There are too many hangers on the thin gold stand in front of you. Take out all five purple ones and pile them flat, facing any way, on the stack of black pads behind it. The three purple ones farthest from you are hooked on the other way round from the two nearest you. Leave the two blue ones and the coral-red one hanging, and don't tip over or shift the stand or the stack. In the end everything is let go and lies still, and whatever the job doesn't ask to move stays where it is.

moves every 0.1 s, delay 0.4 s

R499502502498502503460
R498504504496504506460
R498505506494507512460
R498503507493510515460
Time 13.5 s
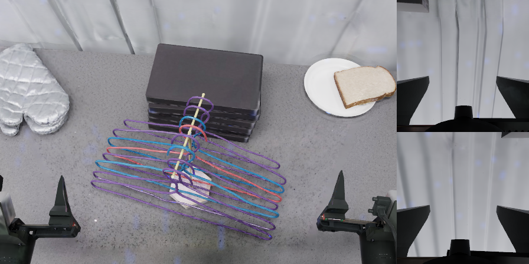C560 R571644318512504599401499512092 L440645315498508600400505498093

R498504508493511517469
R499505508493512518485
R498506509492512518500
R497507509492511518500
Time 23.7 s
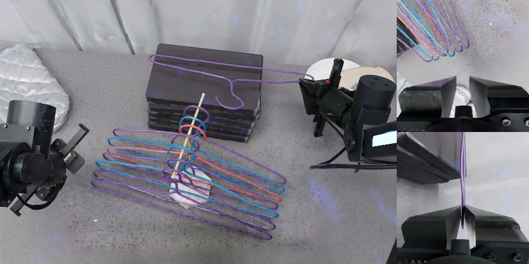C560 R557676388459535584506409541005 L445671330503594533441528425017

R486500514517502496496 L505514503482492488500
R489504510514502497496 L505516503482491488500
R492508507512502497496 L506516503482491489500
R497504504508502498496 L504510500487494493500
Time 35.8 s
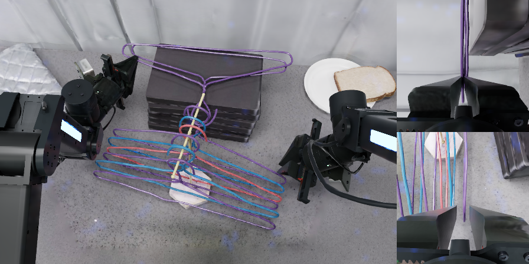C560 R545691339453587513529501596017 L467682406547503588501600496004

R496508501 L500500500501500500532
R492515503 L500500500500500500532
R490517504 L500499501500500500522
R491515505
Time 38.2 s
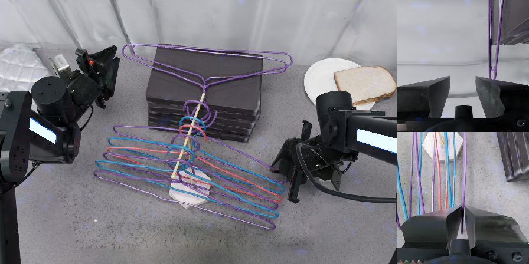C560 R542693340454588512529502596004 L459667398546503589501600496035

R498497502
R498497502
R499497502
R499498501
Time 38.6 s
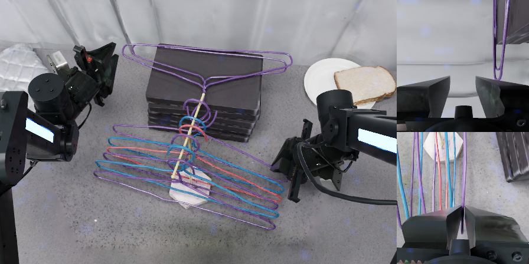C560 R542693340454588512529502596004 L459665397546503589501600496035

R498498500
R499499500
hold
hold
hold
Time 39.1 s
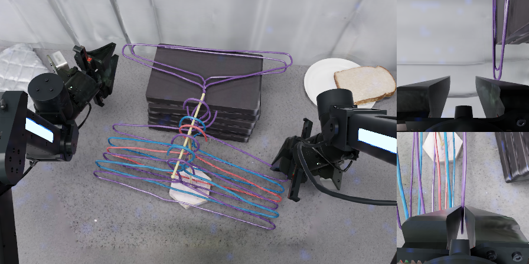C560 R542692341454588513529501596004 L459665397546503589501600496035

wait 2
R505495501501500501496 L499502495496500501482
R510489501 L498504489492501502482
R518481500502498502496 L497507483486502503490
R524477499503496502496 L496511479482502505500
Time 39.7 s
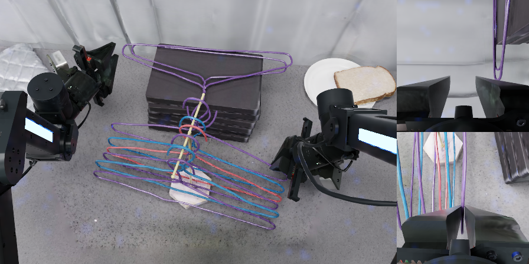C560 R541692341454588513529501596005 L459665397547503588501600496035

R529478496504495502496 L497513479481502505500
R531479494504495502496 L497514480483502505500
R526483494504495502496 L498513483485502504500
R527484495505495502496 L497513482484502504500
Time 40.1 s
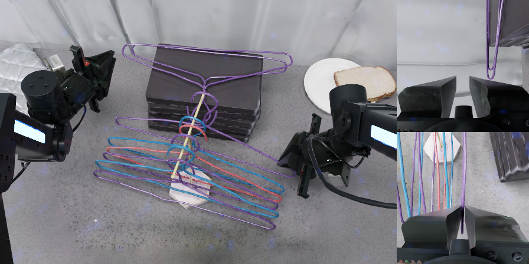C560 R548686341451586515528500596005 L458666392548517586499598481017

R530485496507495501496 L497512479483503504500
R524488497506496500496 L497511483487502504500
R520491500507496499496 L497512481485502504500
R521491502509496499496 L497512478482503505500
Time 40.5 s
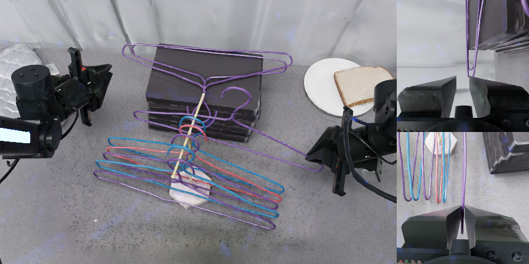C560 R559679340448584517524495597005 L457669385549536580495592461018

R524491507512497498496 L495512475480503505500
R524492510514497497496 L495514473479503505500
R518493517518497496496 L496515472478503505500
R514493522521497495496 L495514472478503505500
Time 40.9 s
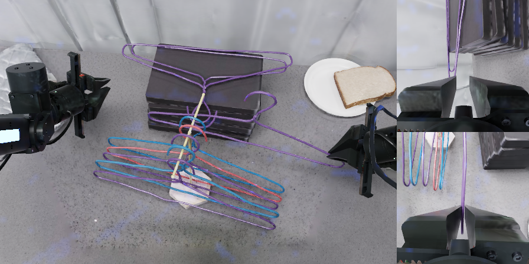C560 R569676341448582523521486597005 L456672378549553569491582444017

R507494527522498494496 L494515471478503506500
R503495529522499494496 L494515471478503506500
R498494532522499494496 L494516470478503506500
R495494533522500494496 L494517470478503506500
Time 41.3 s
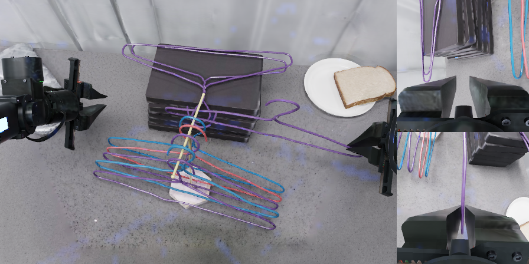C560 R576674346450578538519467593005 L455675369550571551485564425017

R492494534522500495496 L494517469478503506500
R491493533522500495496 L494516469477503506500
R489494533522501495496 L495517469477503506500
R488494533521501495496 L496518468477504506500
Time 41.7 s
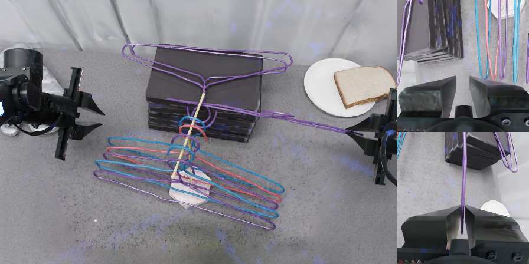C560 R576674356455569556515444581005 L454679359547583529480542412017

R488494533521501495496 L498517470480503506500
R488493533521502494496 L498516472482503505500
R486494533521502494496 L500516479487502504500
R485494533522502495496 L501517483490502504500
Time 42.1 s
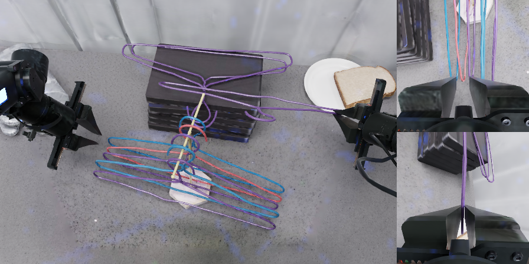C560 R570673367457555572511425565005 L452684350544590504475517405017

R482494533523502495496 L501511489493501503500
R480493533524502495496 L499506492495501502500
R479492531524502495496 L498503494497500502500
R481493527522502495496 L498502495498500502500
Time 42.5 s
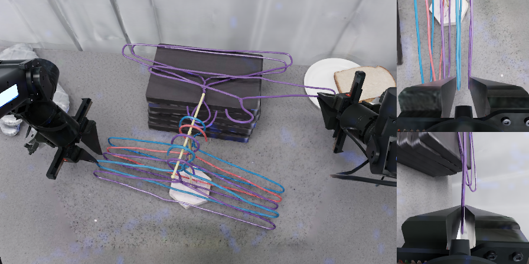C560 R564674378460539583507411546005 L453690343541591489472501404017

R490493517515502497496 L498502495
R492495513512502497496 L498502496
R491498512512502498496 L499501497
R491500511511502498496 L499501497
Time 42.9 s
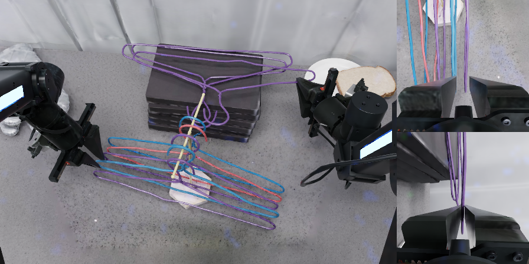C560 R555675389461520590502403522005 L454691342540591487472499404017

R492501507509501498496 L500500498
R496500506508501498496
R497501505506501498496
R497501504505501498496
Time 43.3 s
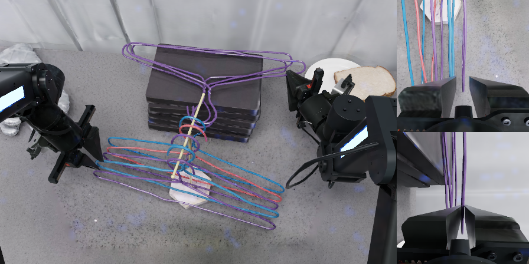C560 R551677393462510592501401512005 L453691341539591486472498404017

R498499503505501498496
R500501502504502499496
R500502502504502499496
R500502502503501499496
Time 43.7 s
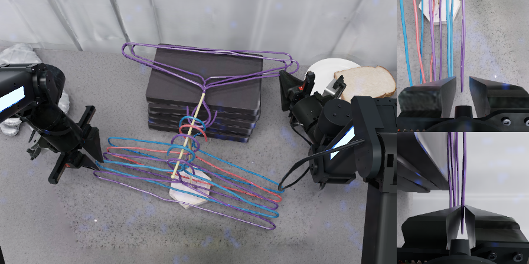C560 R549678395462506592500400507005 L453691341539591486472497404017

R500499501503501499496
R501498500503501499496
R501498500
R501497500
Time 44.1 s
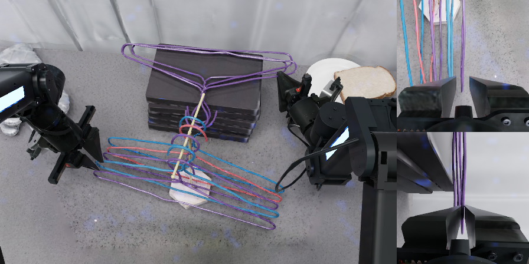C560 R548680395463505593500400505005 L453691341539591486472497404017

R501497500
R501497500
hold
hold
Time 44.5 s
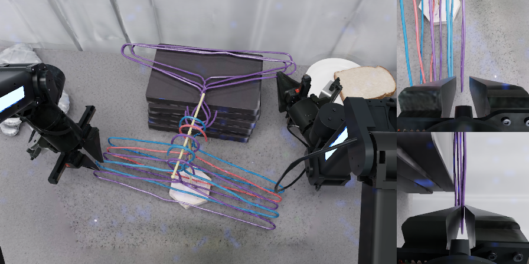C560 R548680395463504593500400504005 L453691341539591486472497404017

hold
hold
hold
hold
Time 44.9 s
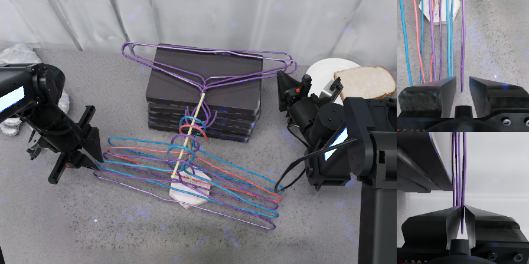C560 R548679395463503593499400502005 L453691341539591486472497404017

R500501500500500500531 L503509498
R500501500500500500531 L506517496
R500500500500500500523 L507519497
R500500500500500500505 L506518499
R502501496 L504513501
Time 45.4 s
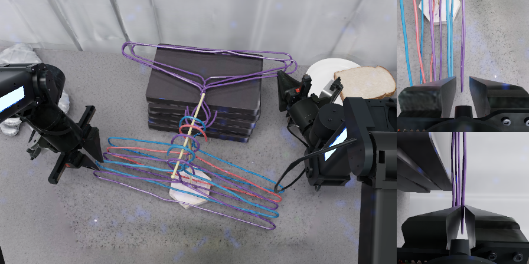C560 R548679395463502593499400502012 L453692341539591485472497404017

R503500492 L503510501
R506500487 L502506502500500499483
R507497484 L502504502500500499483
R507492483 L502502502500500499495
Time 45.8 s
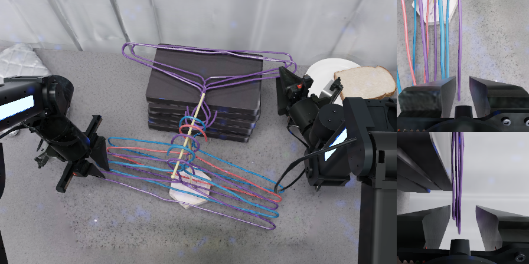C560 R548680395463502593499400502034 L456698339539591485471497404017

R507489483 L501501501
R506479486 L501496501
R504474489 L501491501
R502477493 L501490500
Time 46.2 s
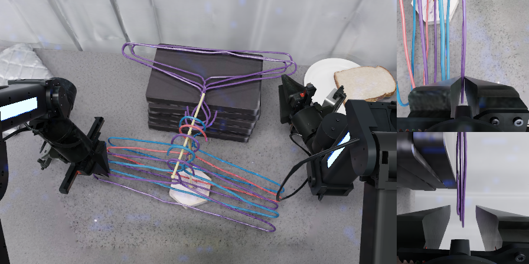C560 R551680389464503593499400503034 L456699340539591485471497404004

R501484495 L501491500
R501488497 L501493500
R500487498 L501494500
R501490499 L501495500
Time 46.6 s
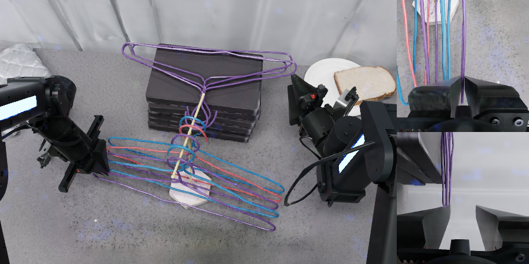C560 R553671385464501593499400500034 L456697340539591486471497404004

R501492499 L501496500
R500493499 L501496500
R500493498 L501496501
R500493498 L501495501
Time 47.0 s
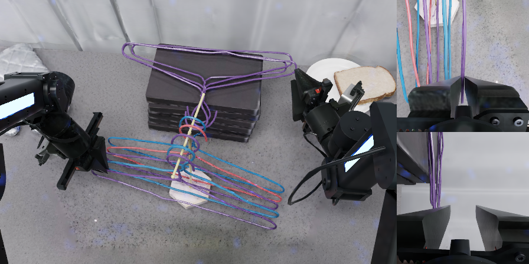C560 R553666384464501593499400501034 L456695340539591485471497404004

R500493499 L501496500
R500496499 L501497500
hold
hold
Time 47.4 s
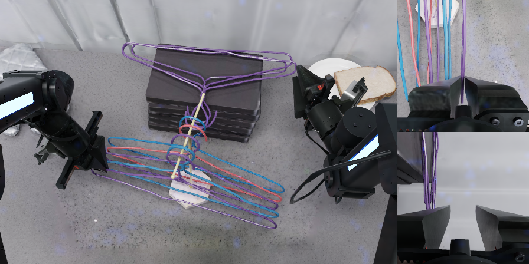C560 R553664384464502593499400501034 L456694340539591485471497404004

hold
hold
R499502495495500501482 L495494500501501499497
R498504489491500502482 L490489500502501497497
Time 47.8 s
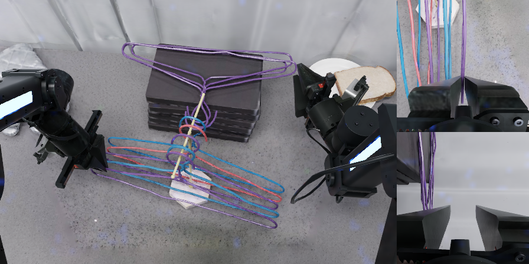C560 R553663384464502593499400502034 L456693340539591485471497404004

R497507483486501504489 L481481501505502495497
R496511478482501505500 L476476502507504494497
R496511479482502505500 L473475504508505494497
R497512482483502504500 L472477505509505494497
R497511484485502504500 L473478506509505493497
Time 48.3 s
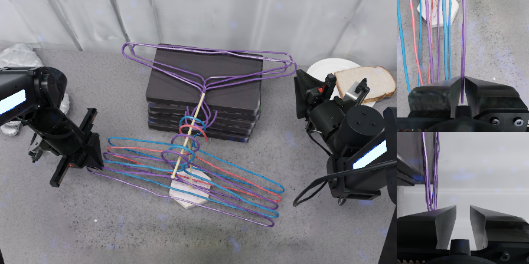C560 R553664380464510593501401511017 L452690340541591487471500404004

R498510484486502504500 L472479510510505493497
R498510484486502504500 L472481512510506494497
R498509484486502503500 L472483513510506494497
R499508489490502502500 L482490508507504495497
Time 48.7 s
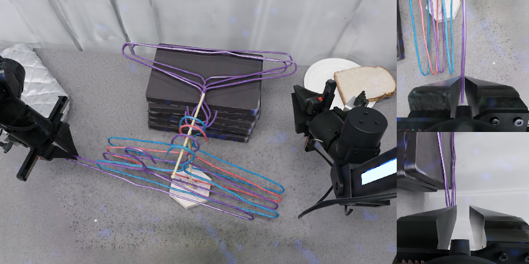C560 R551667372464527589505405531017 L440681342546589496468512406004

R499508489490502502500 L482491511508504495497
R498508486488502503500 L478490517510504495497
R497507484487502503500 L472488521512504494497
R498507488490502502500 L481492513509503495497
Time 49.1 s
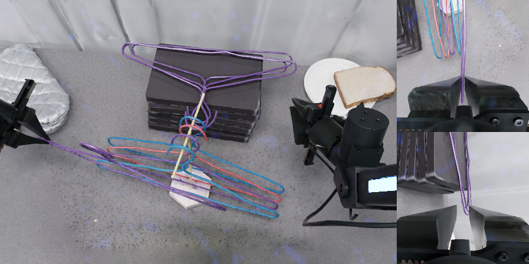C560 R550669366464539584509411545017 L429674347550586504465525410005

R499508488489502502500 L484494515509503495497
R499508486488503503500 L481493522512503495497
R498508484487503503500 L475492527514502495497
R499506489491502502500 L483495517510502496497
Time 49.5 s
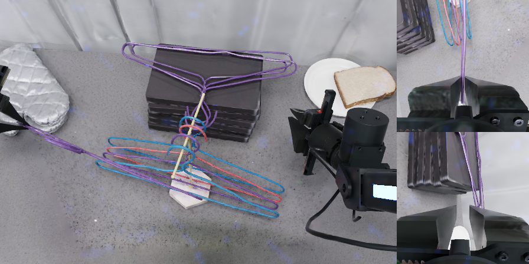C560 R549671361463549579512418557017 L419670353554583513464537414005

R499507487488502503500 L487496520511501496497
R497507483485502504500 L487495528514501495497
R497506484487502503500 L487496525514500495497
R496509481485502503500 L492497525514499495497
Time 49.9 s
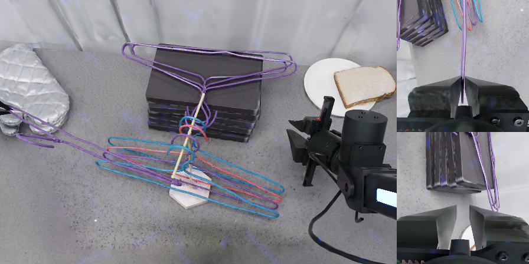C560 R549674355463559572515427567017 L411668361557579523464549421005

R496510478482502504500 L496497530516498495497
R495511474480503505500 L504496536518497495497
R494512472479503506500 L510496536518496494497
R494512472478503506500 L515495533517495494497
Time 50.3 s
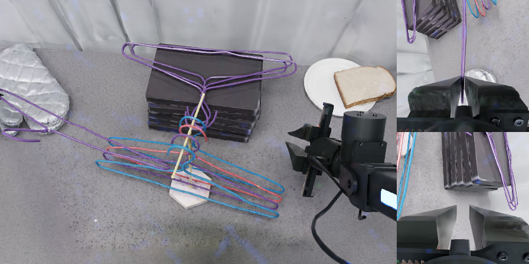C560 R548677349462569562518440578017 L406666368560573534467561428005

R493512472478503505500 L518491530517495495497
R493514472478503505500 L518491526516495495497
R492515472478502505500 L520492525515496495497
R492515475480502505500 L521493523514496495497
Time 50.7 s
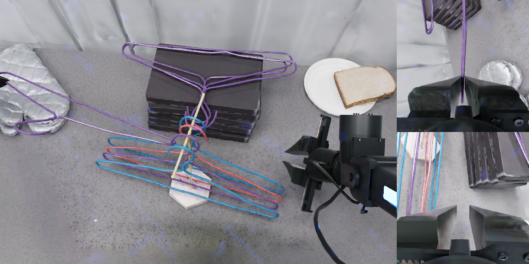C560 R546681339459580544524462590017 L409667379561562549474575439005

R492514477482502504500 L522493521513496496497
R492514484487502503500 L523492519513496496497
R492514489490502502500 L524493519513496497497
R495508494494502501500 L526495519514495498497
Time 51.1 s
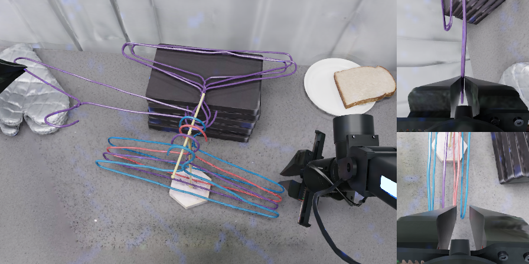C560 R543686329455586524527488596017 L416667387560551562482584449005

R498503497497502500500 L527496519514494498497
L530496518514494497497
R500501498 L532496518515494497497
R501501497 L520498512510496498497
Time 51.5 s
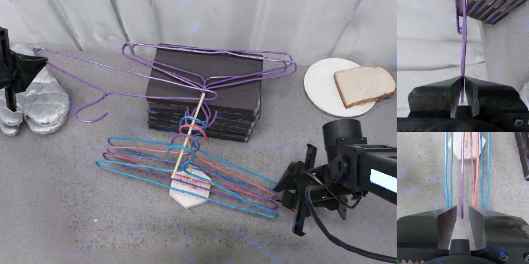C560 R541691325453587513528500596017 L426668392558540570488590458004

R501501497 L520498511510496498497
R501501498 L524500511512495498497
R500500498 L527502510511495498497
L532502507511496498497
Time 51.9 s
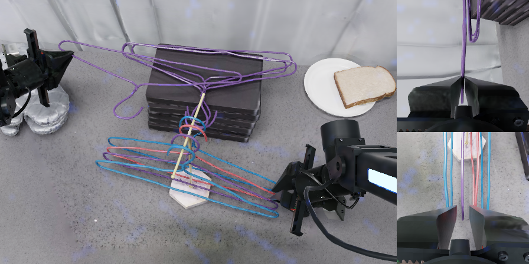C560 R540691325453587514528500596017 L438668397555529578493595469004

L531501507513495498497
L529503506512495498497
L528503503511496497497
L522501501510497498497
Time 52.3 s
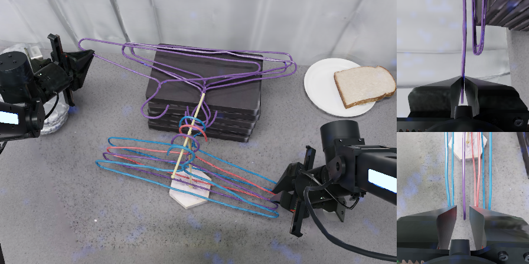C560 R540691324453587513529501596017 L449670401552520583496598479004

L518502500508497498497
L512500500507498499497
L509501499506498499497
L506502499505498499497
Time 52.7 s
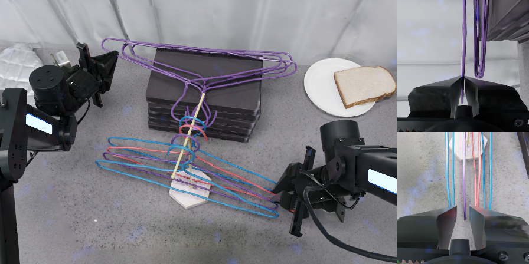C560 R540691324453587513529501596017 L460674402548511587499599488004

L506502499505499499497
L506501499504499499497
L505500499504499500497
L503501499504499500497
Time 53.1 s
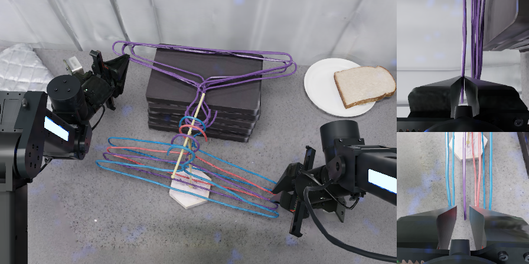C560 R540691324453587513529501596017 L464676402546507588500600492004

L502503499504499500497
L501503499504500500497
L501499500504500500497
L500498499
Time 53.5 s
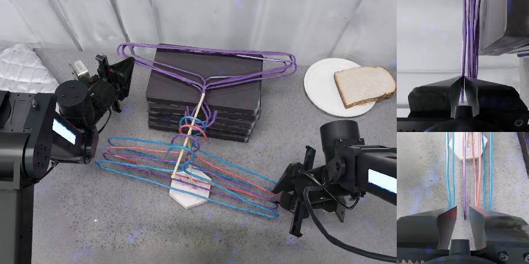C560 R540691324453587513529501596017 L466678401546505589501600494004

L500498499
L501498499
L500498499
L500498499
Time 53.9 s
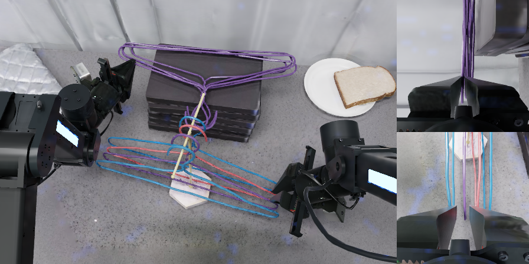C560 R540691324453587513529501596017 L467679402546504589501600495004

L500498499
hold
hold
hold
hold
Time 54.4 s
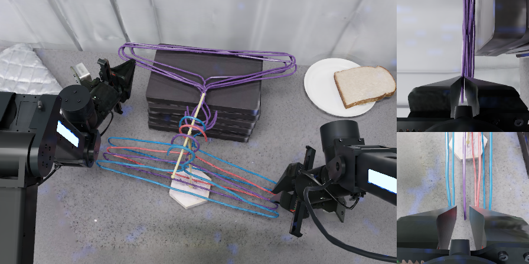C560 R540691324453587513529501596017 L467679401546502589501600497004

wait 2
R496508502 L500500500500500500532
R492516503 L500500500500500500532
R491518504 L500500500500500500522
R493515505
R495510505 L498501496
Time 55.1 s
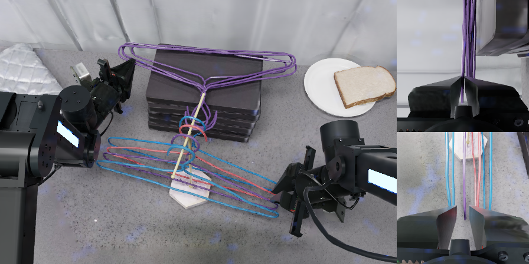C560 R540691324453587513529502596017 L467678401546502589501600497013

R496507504 L496501492
R498504503501500500483 L493499489
R499502502500500500483 L492495488
R500501501500500500495 L492490486
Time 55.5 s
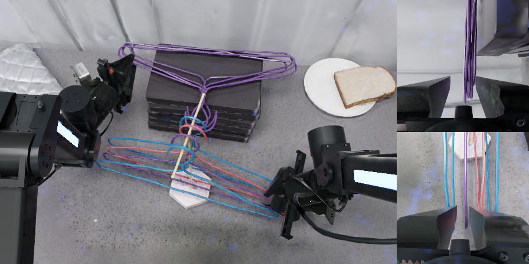C560 R537697325453587513529502596017 L466679401546502589501600497034

L492488485
R500495500 L493477487501501500540
R500490500 L494472491501501500540
R500490501 L497476494501501500536
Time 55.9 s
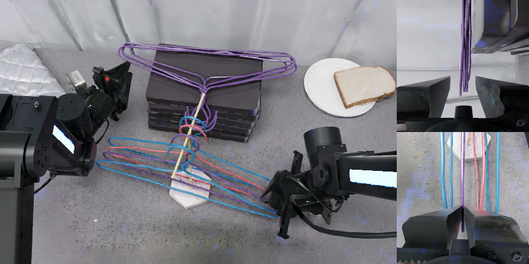C560 R536698326453587513529501596004 L464680396545503589501600496034

R498491501 L499484496499500500517
R498492501 L499487497499500500507
R499493501 L499486499
R499494501 L499488499
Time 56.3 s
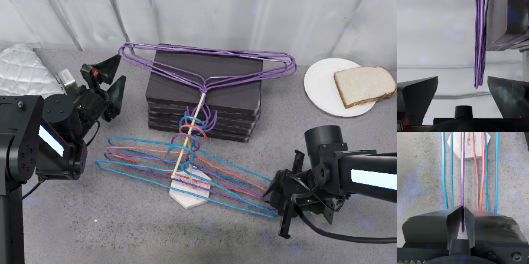C560 R537696326454588513529501596004 L461670392545501589501600498079

R499494501 L499490499
R499494502 L499491500
R499495502 L499492500
R499495502 L499492499
